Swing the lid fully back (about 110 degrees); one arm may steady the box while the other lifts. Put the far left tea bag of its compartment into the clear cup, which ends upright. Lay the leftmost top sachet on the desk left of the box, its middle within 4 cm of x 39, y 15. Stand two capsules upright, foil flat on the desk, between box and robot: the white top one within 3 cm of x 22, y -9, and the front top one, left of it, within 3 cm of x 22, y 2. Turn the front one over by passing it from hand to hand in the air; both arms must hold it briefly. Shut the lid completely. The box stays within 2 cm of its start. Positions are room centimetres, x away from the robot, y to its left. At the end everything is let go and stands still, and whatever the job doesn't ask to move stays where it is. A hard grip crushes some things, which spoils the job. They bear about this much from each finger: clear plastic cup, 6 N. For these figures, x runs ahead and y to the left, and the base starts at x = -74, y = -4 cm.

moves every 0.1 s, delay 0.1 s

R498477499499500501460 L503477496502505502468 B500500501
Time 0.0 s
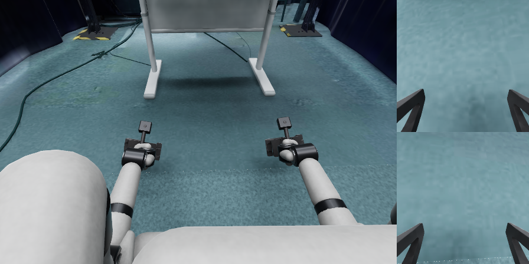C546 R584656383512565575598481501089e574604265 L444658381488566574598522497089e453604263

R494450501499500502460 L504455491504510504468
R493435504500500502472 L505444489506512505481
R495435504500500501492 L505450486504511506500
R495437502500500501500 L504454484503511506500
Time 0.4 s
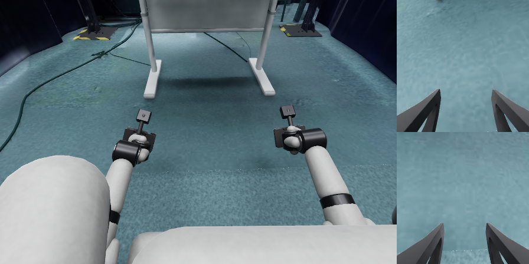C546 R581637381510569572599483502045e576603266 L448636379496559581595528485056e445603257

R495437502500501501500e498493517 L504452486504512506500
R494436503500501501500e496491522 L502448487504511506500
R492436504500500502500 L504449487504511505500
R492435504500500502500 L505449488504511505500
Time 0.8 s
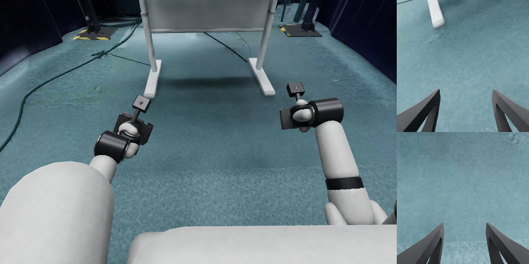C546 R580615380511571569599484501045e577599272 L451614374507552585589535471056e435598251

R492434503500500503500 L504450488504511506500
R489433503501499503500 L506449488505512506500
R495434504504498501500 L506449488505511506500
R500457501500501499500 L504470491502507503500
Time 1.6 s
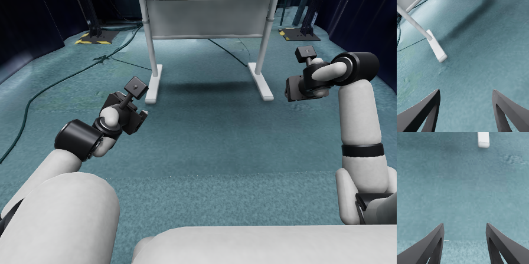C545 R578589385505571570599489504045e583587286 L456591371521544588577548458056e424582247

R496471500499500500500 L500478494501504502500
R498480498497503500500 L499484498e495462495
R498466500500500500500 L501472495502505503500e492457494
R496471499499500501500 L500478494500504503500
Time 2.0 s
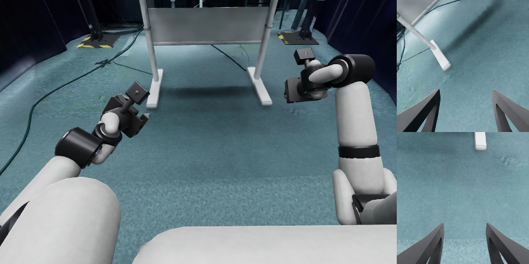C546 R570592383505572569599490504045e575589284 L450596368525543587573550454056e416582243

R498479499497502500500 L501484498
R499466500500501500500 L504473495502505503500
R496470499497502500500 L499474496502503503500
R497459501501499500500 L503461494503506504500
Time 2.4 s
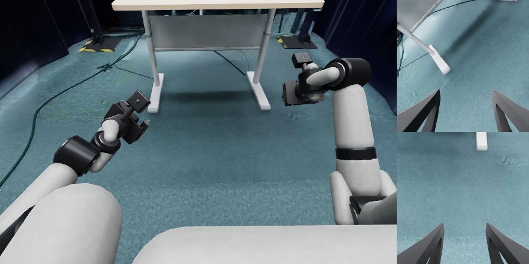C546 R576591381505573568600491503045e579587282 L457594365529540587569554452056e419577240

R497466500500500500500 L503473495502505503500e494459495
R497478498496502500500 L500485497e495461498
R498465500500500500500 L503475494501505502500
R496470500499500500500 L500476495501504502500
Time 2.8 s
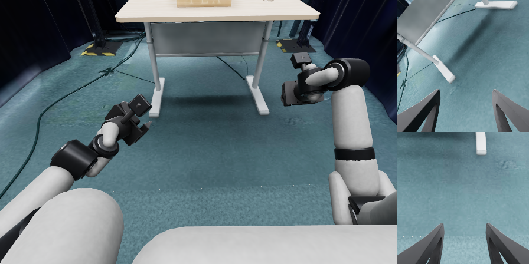C545 R575593383503573568600492505045e580589284 L459597364533539586565557449056e420577238

R497479499496503500500 L500484498
R498466500500500500500 L504472494502505503500
R496471499499500501500 L499474496502503504500
R498479498497502500500 L501484498
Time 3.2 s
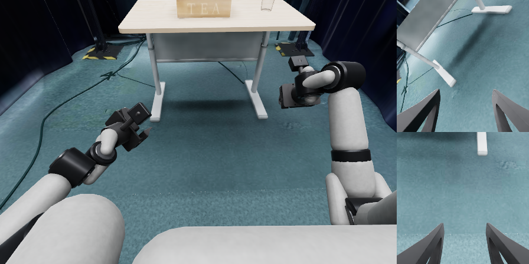C546 R573597382502574567600493504045e578591282 L459599363537537585560561448056e418577237

R498466500500500500500 L504473495502505502500e495459499
R497471500499500500500 L498473497502504503500e494459500
R498480499497502500500 L499484499
R498466500500500500500 L502474495501505503500
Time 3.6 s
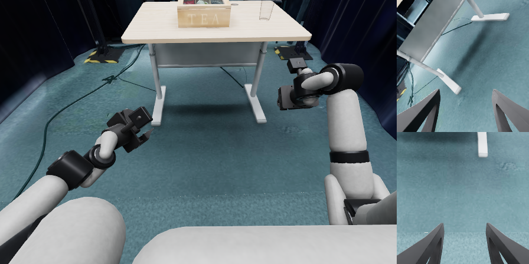C546 R572600381503575566600493503045e576593282 L460605361541535584556562446056e416577236

R496469499498501500500 L500474496502504503500
R496458501502499501500 L504460495504507503500
R497466500500500500500 L504473494502505502500
R498477499496502499500 L499486498
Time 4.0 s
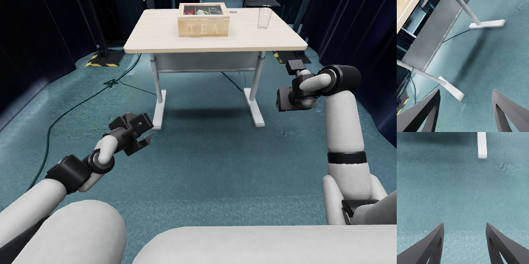C546 R569600381502575566600495504045e573594282 L459603360547533581549566444056e412575237

R498466501500500500500 L502474495501504503500
R497471499499501501500 L500471497502504503500
R497479498496502500500 L502480499502503502500
R497466500500500500500 L505473494502505503500
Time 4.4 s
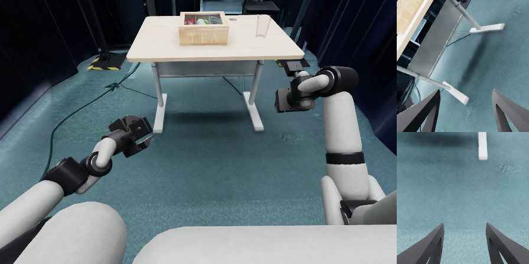C545 R566602385501576564600495504045e572593286 L459607361550533580546568443056e412574239

R497470500499501500500 L498474497502504503500
R498479499497502500500 L501482499502503502500
R497466500500500501500 L503473495502505503500
R497470499497501500500 L500472497502504503500
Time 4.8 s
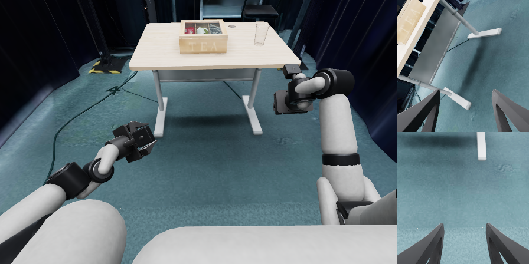C546 R571602381501578563600496503045e575591282 L464608356553533578541570442056e416570238

R497458501502499500500 L505459495504507503500
R498465500500500500500 L504472495502505502500
R497477499496502500500 L499486498e499465507
R497466501500500500500 L502474495502505503500e496459505
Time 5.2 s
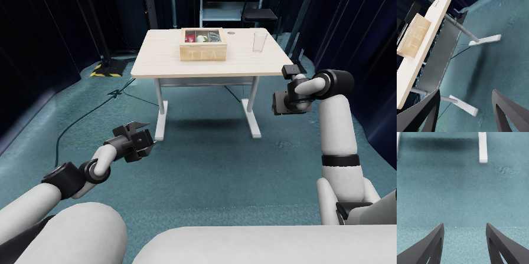C546 R569603382501578563600497503045e573592283 L465609356558531575535573442056e413569240

R496470500499500500500 L500471497503504503500
R498478499497502500500 L501480500502502502500
R497466500500500501500 L504472494502505503500
R497470498497501500500 L499472497503504503500
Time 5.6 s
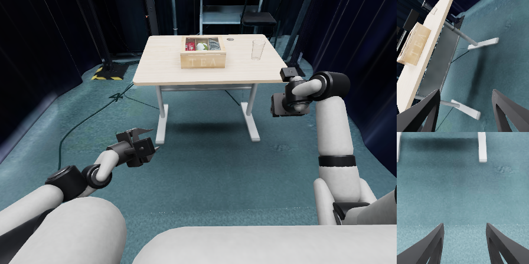C546 R569605376500579562600498503045e573592278 L466612348561532572530575441056e413567236

R496459501502499500500 L504457496505507503500
R498466500500500500500 L503471496503505502500
R498477499496502499500 L500485499
R497467500500500501500 L502472496502504502500
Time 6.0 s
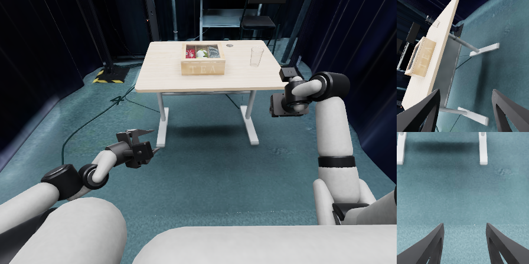C546 R566607380500579562600498502045e570595281 L466614352567531568522579443056e410568243

R496471499499501501500 L500469498503503502500
R498477499496502500500 L501479500502502502500
R497466501500500500500 L503470496503505502500
R497470499499500500500 L501473496502504502500
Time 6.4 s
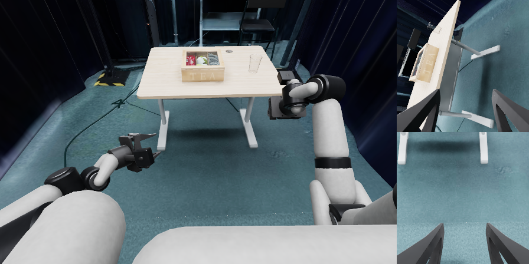C546 R564605383498580560600500503045e569590284 L466612352568531566519580443056e411564245

R498478499497502499500 L500482500502502502500
R497467500500500500500 L503469497503505502500
R496470499497501500500 L502474496502504502500
R492479496498496500500 L501482498501503502500
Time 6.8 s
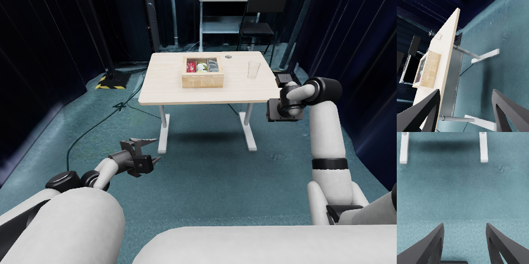C547 R566616377498581559600501503045e573601279 L471622346571530563513583446056e416577240

R489489493498491499500 L499491501
R484498488499485500500 L499498499
R482501486500482500500
R480501486501480500500 L500502499
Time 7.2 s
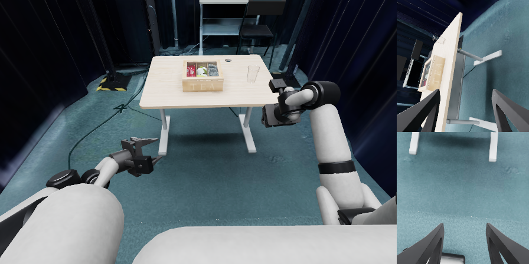C546 R557617378488583555598500521045e578596281 L467621352571530563513583446056e413574245

R481500487501480500500
R482500487501480500500e534481493
R482497489502480500500e533476496
R482497489502481499500
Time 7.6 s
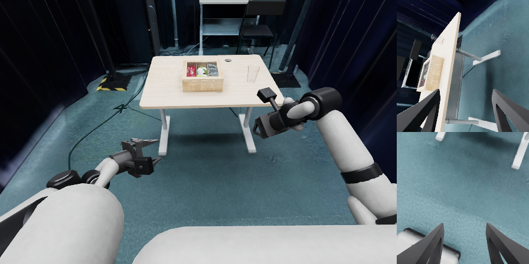C546 R548621371471583549587502548045e592590278 L467622351571530563513583446056e413574245

R483498488502481499500
R480497488502480500500
R482498488502480499500e524465504
R483496490502481499500e520465506
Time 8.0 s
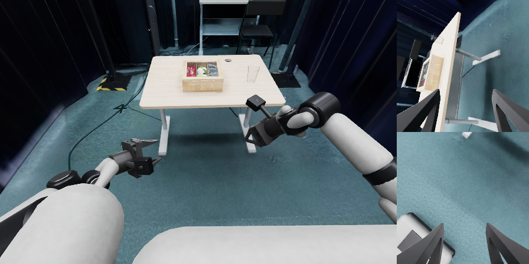C546 R540623364458582539570502571045e602580278 L467622351571531563513583446056e413574245

R484497490502481499500
R485498491502481499500
R484500490501481500500
R483499491502481500500
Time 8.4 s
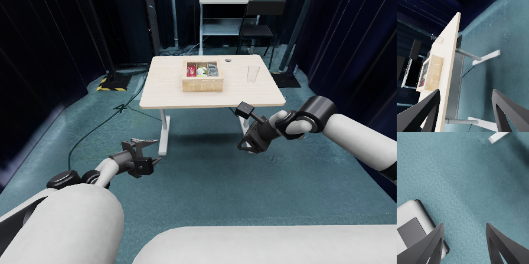C546 R532624358448582526548503588045e607570280 L467622351571531563513583446056e413574245

R482498490502481500500
R482499489502481500500
R484499491502482500500
R490498495501488499500
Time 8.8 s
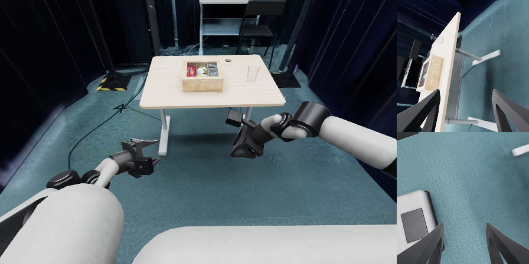C546 R524625352442581512522502597045e607566282 L467622351571531563513583446056e413574245

R491497497501491500500
R489496497502490500500
R488497496501490501500
R490496498501492501500
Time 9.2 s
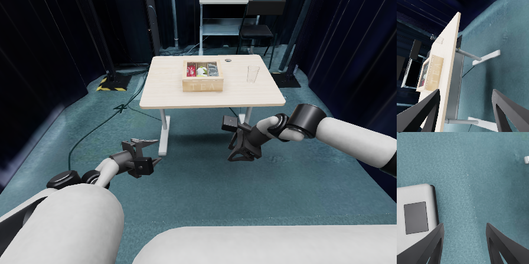C546 R522626349442581504510502599045e607565283 L467622351571531563513583446056e413574245

R493496499501494500500
R491497498501494500500
R491497498502494500500
R491496498501494501500
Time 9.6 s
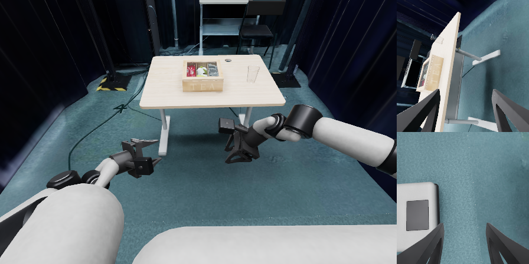C546 R520627348442581500503501600045e606565284 L467622351571531563513583446056e413574245

R493496499501495501500
R496496502
R497496502
R498496502
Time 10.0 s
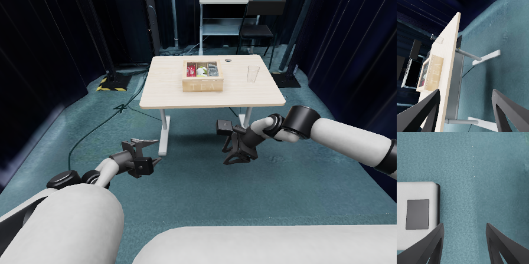C546 R519627347441581498499501600045e605565284 L467622351571531563513583446056e413574245

R497495502
R498496501
R499498500
hold
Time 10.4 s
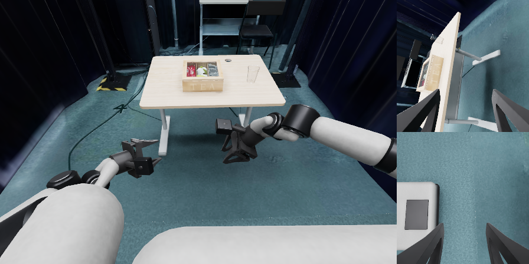C546 R518626348441581499498501600045e605564285 L467622351571531563513583446056e413574246

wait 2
B505500500
B510500501
B515500501
B518499500
B519499500
B519499500
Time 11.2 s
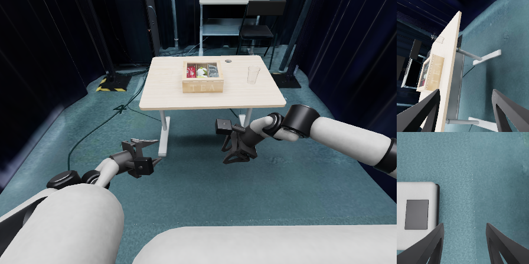C546 R519623345441581499500501600045e606562281 L469619349572531562512583445056e413571244

B519499500
B519499500
B519499500
B519499500
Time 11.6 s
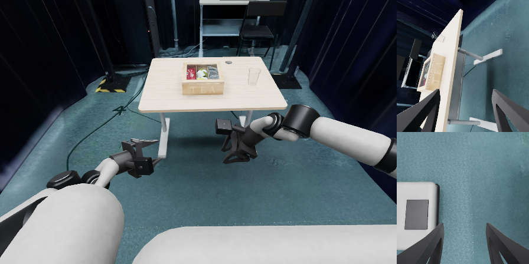C546 R522625343441581499499501600045e608563280 L471620348572531562512583445056e416573242

B519499501
B519499501
B519499500
B519499500
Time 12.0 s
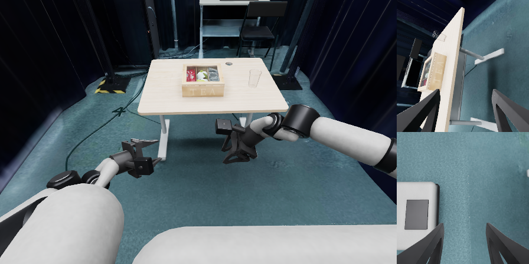C546 R518625346441581498498501600045e606563284 L468620350571531563513583446056e414573244

B519498500
B519498500
B519498501
B519499501
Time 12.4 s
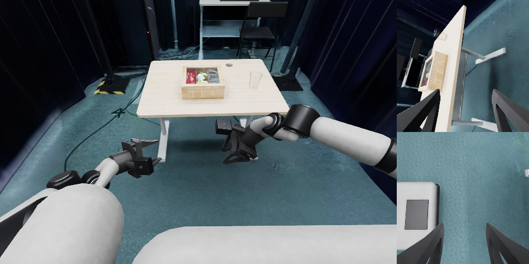C546 R517626346441581499498501600045e604564283 L466622350571531563512583446056e412574244

B519499501
B519499500
B519499500
B519499500
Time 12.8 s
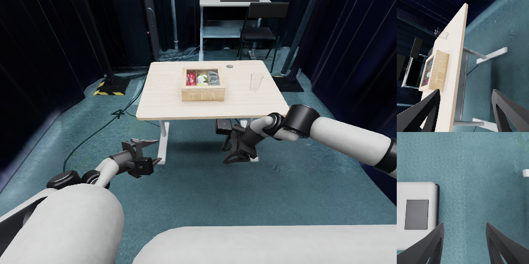C546 R520625347441581500500501600045e607563283 L470621352572531562512583445056e414573247

B519499501
B519499501
B519499500
B519498500
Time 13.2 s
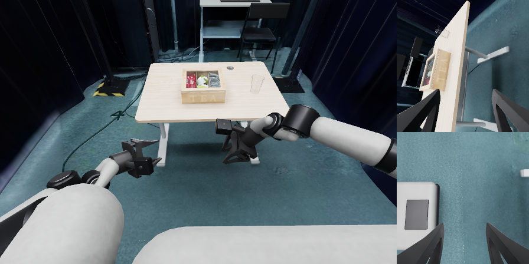C545 R517628346441581499499501600045e604567282 L466624350572531562512583446056e411577244

B519498500
B519498501
B519499501
B519499500
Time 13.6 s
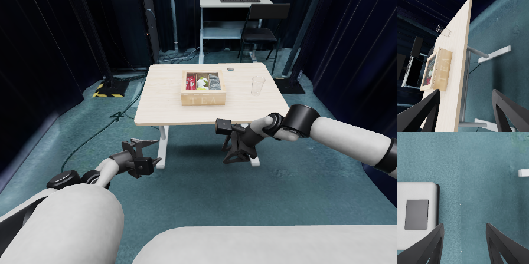C546 R518626347441581498497501600045e606564285 L467621350571531564513583446056e415574244

B519499500
B519499500
B519499500
B519499501
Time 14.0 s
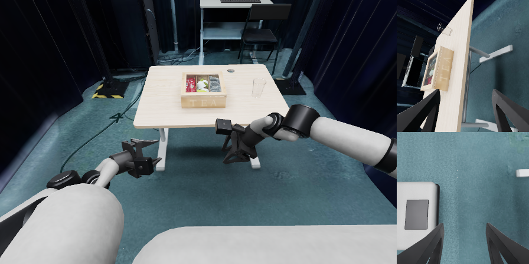C546 R517627345441581500501501600045e603565280 L467622350573531561511583445056e410575245

B519499501
B519499500
B519498500
B519498500
